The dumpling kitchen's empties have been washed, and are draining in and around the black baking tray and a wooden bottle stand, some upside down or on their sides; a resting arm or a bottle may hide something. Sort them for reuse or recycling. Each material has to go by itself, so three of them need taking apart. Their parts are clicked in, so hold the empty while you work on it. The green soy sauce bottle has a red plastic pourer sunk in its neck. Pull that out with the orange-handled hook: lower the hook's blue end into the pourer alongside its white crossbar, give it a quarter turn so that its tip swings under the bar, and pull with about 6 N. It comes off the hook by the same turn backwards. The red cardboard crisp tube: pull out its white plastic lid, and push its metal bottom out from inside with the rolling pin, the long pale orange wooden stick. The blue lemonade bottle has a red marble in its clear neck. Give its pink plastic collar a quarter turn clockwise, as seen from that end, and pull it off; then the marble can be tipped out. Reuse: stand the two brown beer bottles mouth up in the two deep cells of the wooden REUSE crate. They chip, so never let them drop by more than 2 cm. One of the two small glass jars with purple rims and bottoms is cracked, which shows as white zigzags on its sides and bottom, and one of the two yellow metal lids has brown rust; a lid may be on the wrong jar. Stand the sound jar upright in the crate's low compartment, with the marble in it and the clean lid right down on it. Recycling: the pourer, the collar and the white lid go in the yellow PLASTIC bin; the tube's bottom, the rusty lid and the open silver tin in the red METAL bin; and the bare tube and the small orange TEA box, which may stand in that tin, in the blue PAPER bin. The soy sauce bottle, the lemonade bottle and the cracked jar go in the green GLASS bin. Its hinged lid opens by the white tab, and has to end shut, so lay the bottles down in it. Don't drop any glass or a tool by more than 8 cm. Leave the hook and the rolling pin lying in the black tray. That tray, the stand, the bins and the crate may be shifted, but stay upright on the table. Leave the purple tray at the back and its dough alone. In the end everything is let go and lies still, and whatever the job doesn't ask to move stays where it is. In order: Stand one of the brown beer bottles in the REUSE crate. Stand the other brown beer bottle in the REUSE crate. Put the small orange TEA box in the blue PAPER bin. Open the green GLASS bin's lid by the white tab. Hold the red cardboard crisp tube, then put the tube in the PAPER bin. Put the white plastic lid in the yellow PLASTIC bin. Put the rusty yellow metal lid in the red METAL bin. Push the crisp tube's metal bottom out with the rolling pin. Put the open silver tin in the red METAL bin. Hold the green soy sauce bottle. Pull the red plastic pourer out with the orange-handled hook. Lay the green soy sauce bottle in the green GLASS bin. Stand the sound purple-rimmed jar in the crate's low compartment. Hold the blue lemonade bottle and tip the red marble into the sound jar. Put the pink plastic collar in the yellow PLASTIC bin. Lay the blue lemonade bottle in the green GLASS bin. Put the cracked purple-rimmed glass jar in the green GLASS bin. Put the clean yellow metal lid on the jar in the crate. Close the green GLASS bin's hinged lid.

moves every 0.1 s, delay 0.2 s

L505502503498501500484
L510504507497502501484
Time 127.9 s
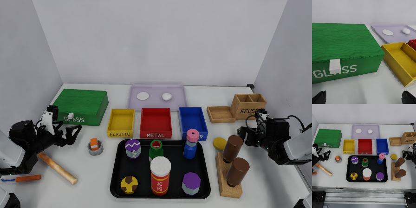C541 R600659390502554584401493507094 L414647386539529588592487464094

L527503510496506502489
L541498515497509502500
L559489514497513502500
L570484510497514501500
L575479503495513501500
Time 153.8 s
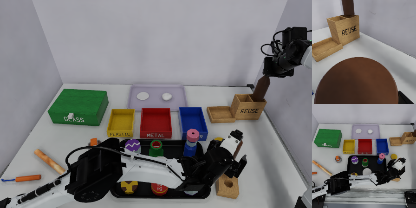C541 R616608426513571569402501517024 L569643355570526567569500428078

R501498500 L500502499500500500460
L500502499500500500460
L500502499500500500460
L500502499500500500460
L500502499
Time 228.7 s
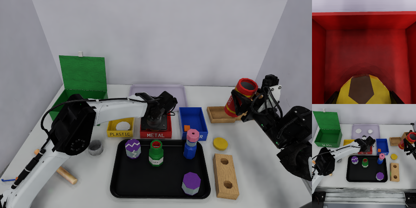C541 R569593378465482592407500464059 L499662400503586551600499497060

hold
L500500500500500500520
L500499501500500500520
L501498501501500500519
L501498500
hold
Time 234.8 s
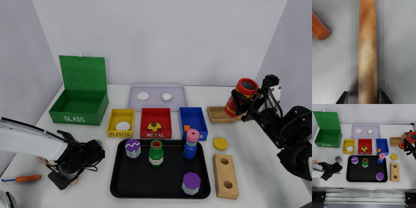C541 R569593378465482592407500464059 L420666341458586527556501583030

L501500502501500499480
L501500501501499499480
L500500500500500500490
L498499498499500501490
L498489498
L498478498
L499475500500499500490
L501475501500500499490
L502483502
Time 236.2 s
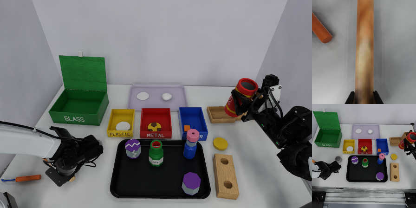C541 R569593378465482592407500464059 L420661341460587529556498583021

L502494500
L501496500
L500498499
hold
hold
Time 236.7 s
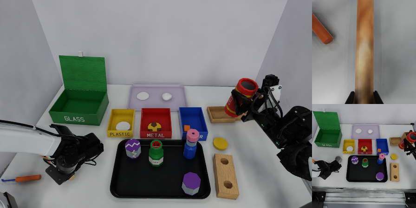C541 R569593378465482592407500464059 L420659342459587529556499583021

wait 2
R489500503501497494490 L500501499500499500490
R479500506501493488490 L498500498499499501490
R460505510501485479490 L496494495497500502490
R445507514501479473490 L494488492495500504490
R428512513503470467490 L501475490493503498490
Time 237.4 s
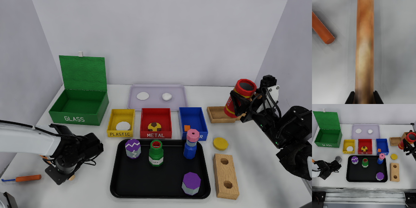C541 R567594378462484591408504462059 L420659341459587528556500583021

R417521510504463464490 L509464489490505491490
R413529506506458463490 L528454494491511475490
R412533501509456465490 L543449499492515461490
R414538499512456469490 L553447502495520454490
R415542498515456472490 L560445504499523450490
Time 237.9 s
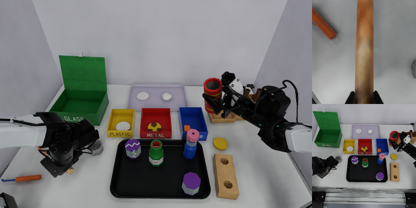C541 R543600386430501571434535434059 L425646341473593526559495580021

R417547501516460476490 L566442503501525451490
R418550504517463479490 L570437502503526450490
R421549505516469483490 L576430504503526448490
R425547505515473486490 L580424504502526447490
R438541503513480491490 L581422504499526447490
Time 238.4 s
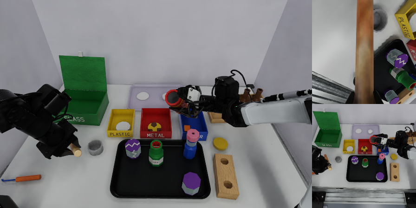C541 R512617391408519533484559421059 L441625342531592524561461569021

R450536501510485494490 L582421503496527447490
R470534497506490497490 L576431504494527452490
R483533496503494499490 L571438505493526457490
R491528495501496500490 L558456510494522466490
R494523495501497500490 L549470514496518473490
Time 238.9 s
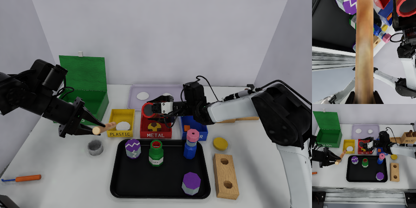C541 R493633394405525517505569428059 L464604343577563506548436560021

R497516494499497499490 L533485513499512483490
R500513494496498498490 L520494511502507490490
R500510493496498498490 L513491506504505492490
R499509493497498498490 L511487504505504492490
R498509493497497498490 L510487504505504492490
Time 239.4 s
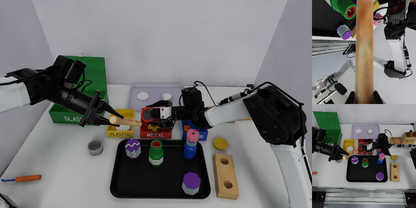C541 R492638394405524517505570428059 L475601348587549491544434561021

R498508493497497498490 L510487503505504492490
R498508494497498498490 L510487503505504492490
R498508493497497498490 L510487503505504492490
R499508494497498498490 L509488503504504493490
R499507496498498498490 L508491502503503494490
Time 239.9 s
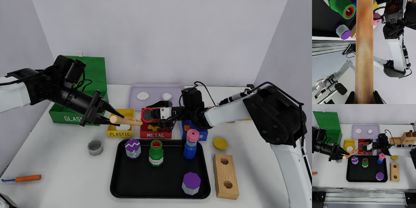C541 R492639394405525517505569428059 L475601349587548491543432560021

R499505497 L506494502502502496490
R499504498 L504496501502501498490
R499502499 L501498500
hold
hold
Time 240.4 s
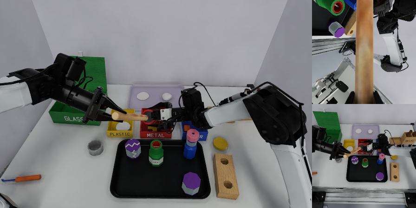C541 R492640392405527515508567426059 L477598350590543490540428556021

hold
R498498500
R499498500
R499498500
R499498501
R499498501
R499498501
R499498501 L500504507502500499490
R499498501 L501506513504501497490
R499498501 L506514524505502497490
R499498501 L510520533506502496490
R500498501 L514522540507502496490
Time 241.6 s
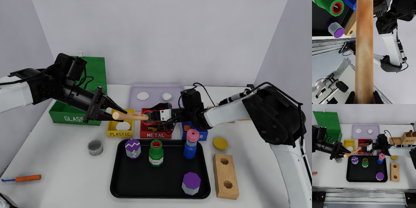C541 R492641392405527514508567426059 L477599351590543490540428556021

R500498501 L517518541509501495490
R500498501 L518515540509501494490
R500498501 L517517538509501494490
R500498501 L516522538507501495490
L514525537505501496490
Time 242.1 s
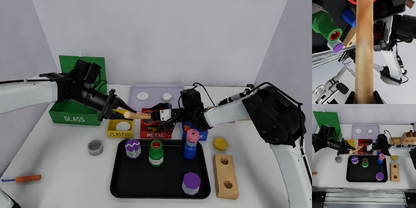C541 R492641392405527514508567426059 L483610363590543490541427555021

L511519530504501497490
L507512523504501497490
L505505517505502497490
L504503515506502496490
L504505516505502496490
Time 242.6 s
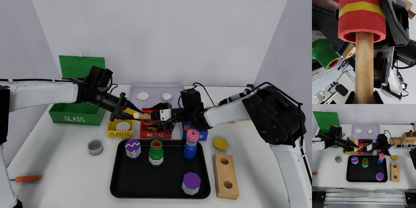C541 R492641392405527514508567426059 L488621374590543490541428556021

L504510517505501497490
R499498498 L504516513502501499490
R498496496 L504522508500500500490
R498495496 L502518504
R500498499 L501509502
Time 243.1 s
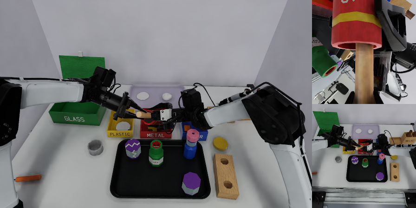C541 R493642393405528515508567426059 L490624377590542489540428556021

R501499501 L500505501
R502499502 L499505500
R502499502 L499506500
R502499502 L499506500
R501499502 L499506499
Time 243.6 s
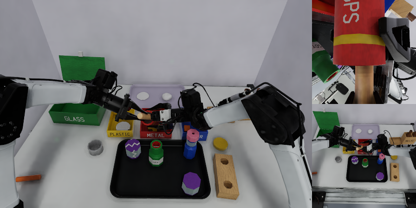C541 R492641392405527514508568427059 L491626378590542489540428556021

R501499502 L499507498
R501499502 L498506498
R501499502 L499504499
R501500501
hold
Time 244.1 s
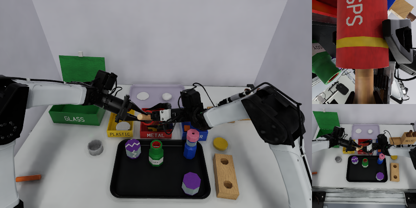C541 R492641392405527514508568427059 L490627378590541489540427556021

hold
L495499492497500502490
L491498483495500503490
L487489472494500504490
L483479462493499504490
L480470457493499505490
L479465457494499504490
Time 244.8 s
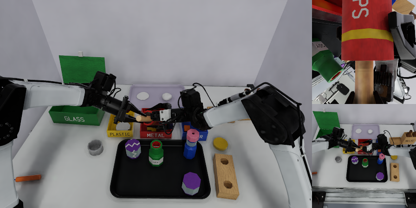C541 R492641392405527514508567427059 L489627375590542489540427555021

L481463458495500503490
R501498500 L481465457495500503490
R501498500 L481466457495500503490
R500498500 L480466457495500503490
R500498500 L481466459496500502490
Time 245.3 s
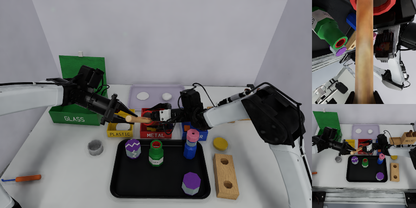C541 R492642392405527514508567426059 L482614362589543489541429558021

R500498500 L482468461497500502490
L486475470499500502490
L490482477500501502490
L494497486504501505490
L497509492509502507490
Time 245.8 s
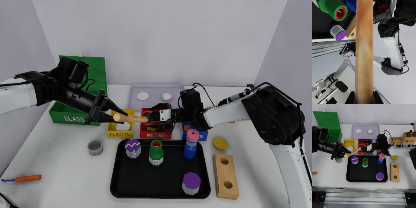C541 R492641392405527514508567426059 L477601351590543490541429557021

L496521486516505515490
L493530478521507522490
R500501499 L483534463525512530490
R500502499499500500490 L473534453529515535490
R501496499496501498490 L464528453534521535490
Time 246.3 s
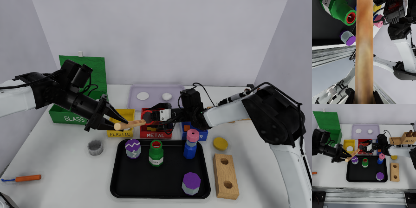C541 R492641392405527514508567426059 L477607346582556492553429546021

R502490499493501497490 L459525457537525533490
R512484497481507492490 L461523470539529528490
R522479497471513487490 L466523479539532525490
R534478499459521485490 L479521491539536519490
R543480503452528484490 L491518499539538515490
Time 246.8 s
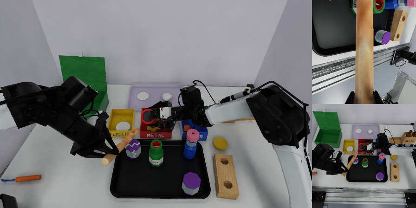C541 R493638391406531514509562422059 L470615328557582500582443499021

R549491513448534485490 L504519506538540511490
R552502519447538485490 L516519512537542507490
R551515523447540486490 L532520519537543503490
R551521524448541487490 L544522524537543501490
R550525525450543488490 L555532527535540499490
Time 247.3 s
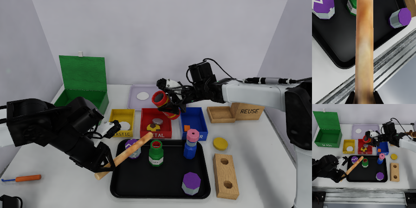C541 R506622396417550524486523404059 L468625326546588509575467443021

R550532526450544489490 L562539528532536496490
R550548523450545488490 L555550525524526496490
R552560518449545487490 L546556521518518496490
R554565510450545485490 L530550514511510496490
R555564504451544483490 L519544509507505497490
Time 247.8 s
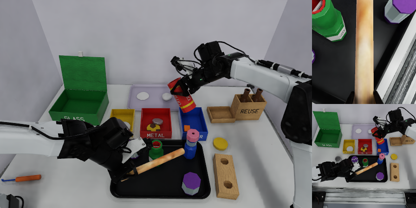C541 R521617409435568534442484420059 L484646333547587514544490411021

R552563497456540483490 L511529506505503497490
R548563492460535483490 L508520504504502497490
R537566487467525485490 L505512503504501498490
R525565488475516488490 L503509502503501499490
R513557488482508492490 L504503503502501499490
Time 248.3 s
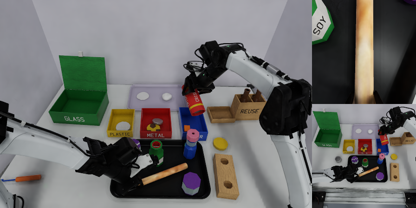C541 R537629415459588526412469464059 L486664334546588514539494408021

R504548489488502495490 L505499503
R503541491490501497490 L504498503
R502535493492501497490 L503498502
R502526496494501498490 L503498502
R501523496494501498490 L503498502
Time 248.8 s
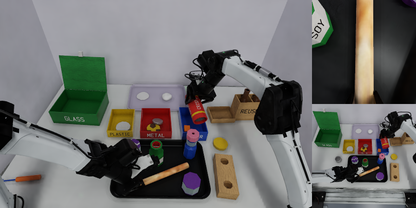C541 R540639413466593517408471475059 L487665335548587515539494408021

R502524495493501498490 L503498502
R502523494493501498490 L503498503
R502523494493501498490 L503498503
R502521494494501498490 L503498502
R501516495495501498490 L502498501
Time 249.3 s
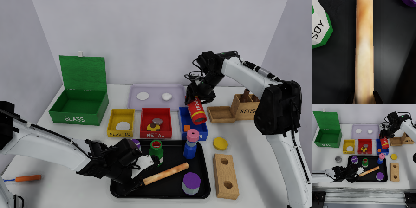C541 R540640413466593517408471475059 L488665335548587515539495408021

R501508496497500499490 L500497501
L500498501
R501496500
R500495500
R500495500
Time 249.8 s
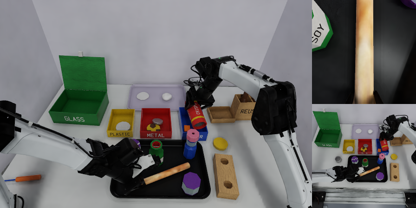C541 R540646412468594512407471478059 L488665335547587515538495408021

R499495501
R499495502
R499495502
R499496502
R499497501
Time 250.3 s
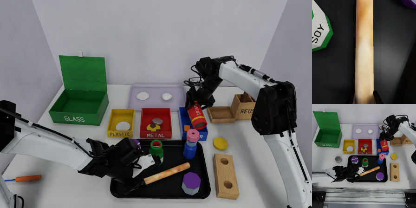C541 R541646411468594511407471478059 L488665335547587515538495408021

R499498501
R500498501
R499499504 L500499500500500499520
R498501507503500501490 L500499500500500499520
R497510507503500501490 L499500499500500500518
R498525505 L498500499
R499530501 L491496497499500502500
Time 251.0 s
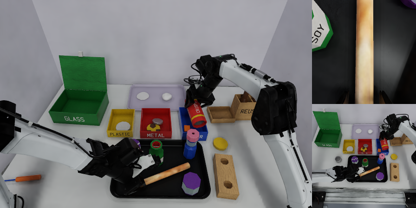C541 R540644413467594514407471477059 L488665335547587515538495408039

R500528500500500500490 L484492495498499504500
R500521500500500500490 L474482495498498505500
R500514501 L467473495498496506500
R500508501 L454474513499486507540
R501508498500500500490 L443479531499476510540
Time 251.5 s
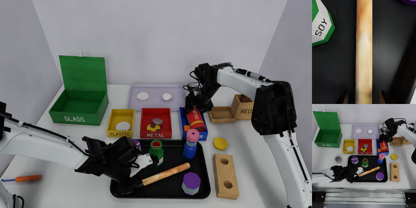C541 R540654412468594512407471478059 L485661334545588514538495408039

R501504498 L433489548500469509534
R500501499 L429495555502466508509
L430495555505469502506
L430496552508473498500
L430501542506479496500
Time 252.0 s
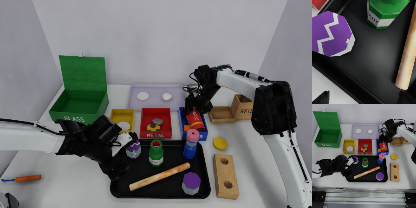C541 R540656412468594512407471478059 L467651349535589529563500423086

R500498500 L436503538505484494500
R499495501 L451509534502488495500
R500495501 L465516530499492496500
R500495501 L483522517498496498500
R500495501 L493527507497499501500
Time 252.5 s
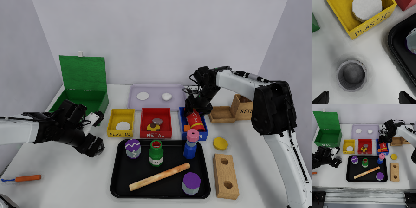C541 R540657412468594511407471478059 L440649366526586545585502447087

R500495500 L501519501
R500495500 L501513499
R500495501 L500511497
R500497500 L499511496
L499512495
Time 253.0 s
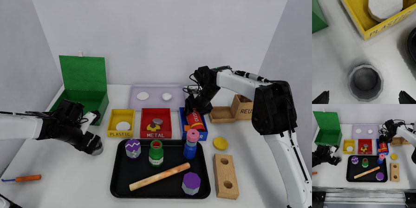C541 R540656412468594512407471478059 L437653370525586544586501450087

L499512495
L499510496
L500506498
L501502500
hold
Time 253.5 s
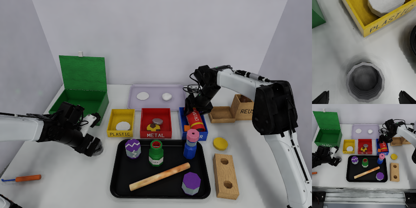C541 R540656412468594512407471478059 L437656369524587543586501449087

hold
hold
hold
R500501500499500500514 L501509501500500499500
R500501500499500500508 L503518503501500498500
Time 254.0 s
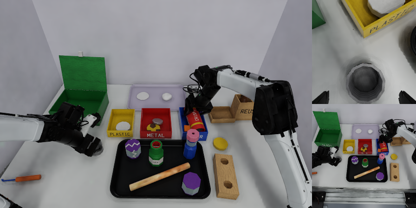C541 R540656412468594512407471478059 L437656370525587544586501449087

R501501499499500499507 L505527505500501498500
R501501498 L507530507
R504493496498499499500 L507522508500501499500
R506485494498498498500 L505515506500500499500
R511473493 L506501509502500499500
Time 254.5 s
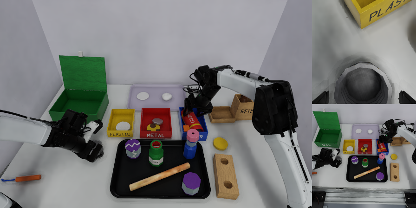C541 R540656411468594511407471478067 L437666369524588540586500449087

R515463493 L505498508501500499500
R517459486500499498500 L503498505
R517456481501500497500 L502498505
R516454464504498494500 L501498504
R516456449506496491500 L502498504
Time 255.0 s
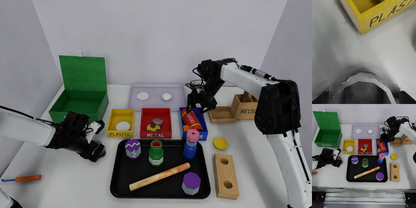C541 R543646409469595509407472478067 L439667371526587543586500448087

R525461433507491487500 L502498503499499500460
R527459430511486486500 L502498503499500500460
R535458430511484485500 L500500501498499501460
R542456433509484485500 L498501497497499501460
R542464438506487485500 L499490497497500501460
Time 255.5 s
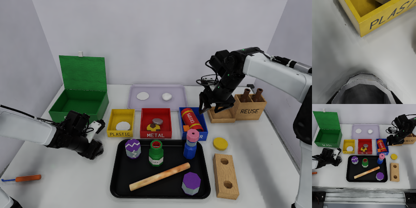C541 R552626386476596514407481469067 L439667372526587543585500448057

R540475438503490486500 L498480497497499501460
R533492444500493487500 L500473499499499500490
R528500452499494489500 L501467502
R519505471499497492500 L502473504504499498490
R513508485500499494500 L502484504504499498490
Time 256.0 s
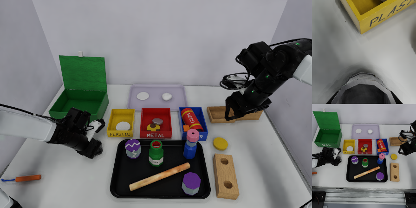C541 R565609362483595524410495457067 L438665371524589539585500448057

R507510496499500495500 L501491502503499498490
R503512500498500496500 L501493502502499498490
R501511503498499496500 L501493502502499498490
R501511503498499496500 L501493502
R501511503498499496500 L501493502
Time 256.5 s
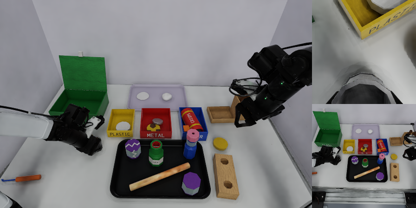C541 R569608355485595526410498456067 L439661372525588540585500448057

R501511503498499496500 L501493502
R500510503498499497500 L501493502
R500508503 L502493501
R499506503 L501495501
R499504503 L501497501
R499501502
hold
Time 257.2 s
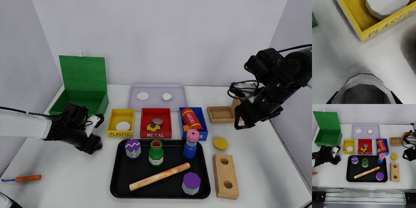C541 R569610356488596524411499455067 L439659372526587542586499449057

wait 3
L498498495498501501490
L497495490495501502490
L507487494493505501490
L518479500492509500490
L537472524495514500490
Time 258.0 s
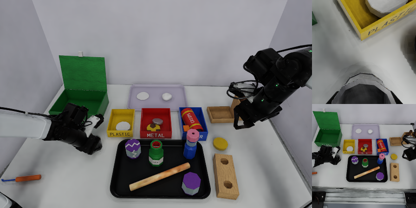C541 R569610356488596524411500455067 L439659371525588540586499449057

L551475539497517501490
L558488547498520505490
L559495548500521507490
L558499547504522510490
L557500547507522511490
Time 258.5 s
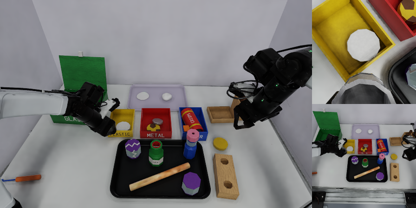C541 R569610356488596524411500455067 L455649386532588535577497437057

L557504546510524513490
L555508545513525515490
L550511543516526515490
L545512540519526516490
L529521529516520513490
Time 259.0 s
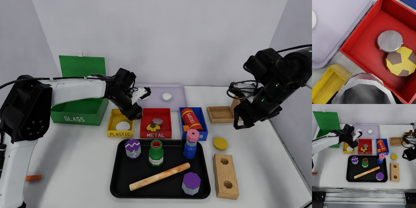C541 R569610356488596524411500455067 L481648407535586537557512419057

L516529520512513509490
L504532509507507506490
L501529506504503504490
L500521503502501502490
L500514502500501501490
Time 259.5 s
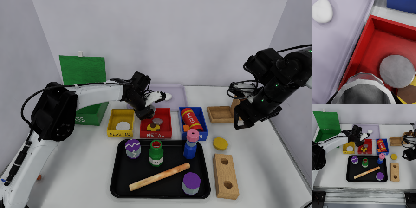C541 R569610356488596524411500455067 L492655415535584542539528412057

L500511501
L500510501
L501510500
L500510500
L501510500
L500510500
L500510500
L500508500
